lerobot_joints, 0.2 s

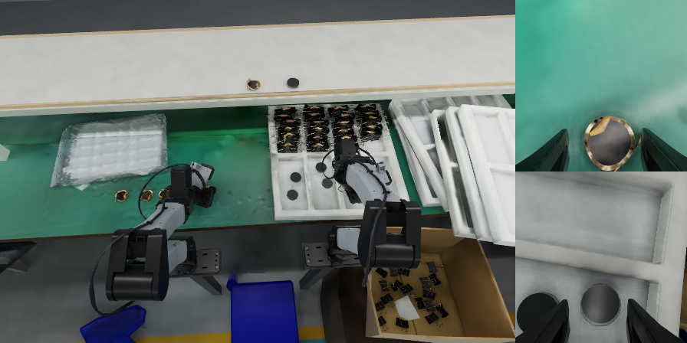R joints -5 69 33 -46 33 74, 182 -337 69, 8 -55 -83, -99 -15 0, 45. L joints -3 63 12 -1 13 16, 246 178 27, 60 -26 -76, -41 -91 0, 57. Camera -190 24 918, 48 -3 -88, -6 -100 0
{"right_j1.pos": -4.8, "right_j2.pos": 68.7, "right_j3.pos": 33.2, "right_j4.pos": -46.0, "right_j5.pos": 32.7, "right_j6.pos": 74.0, "right_grip.pos": 46, "left_j1.pos": -3.4, "left_j2.pos": 62.6, "left_j3.pos": 11.9, "left_j4.pos": -0.7, "left_j5.pos": 13.2, "left_j6.pos": 15.8, "left_grip.pos": 58}

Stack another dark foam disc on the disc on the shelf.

{"right_j1.pos": -5.0, "right_j2.pos": 68.3, "right_j3.pos": 31.8, "right_j4.pos": -45.1, "right_j5.pos": 32.3, "right_j6.pos": 72.6, "right_grip.pos": 46, "left_j1.pos": -4.6, "left_j2.pos": 66.7, "left_j3.pos": 10.8, "left_j4.pos": 3.1, "left_j5.pos": 11.9, "left_j6.pos": 14.7, "left_grip.pos": 59}
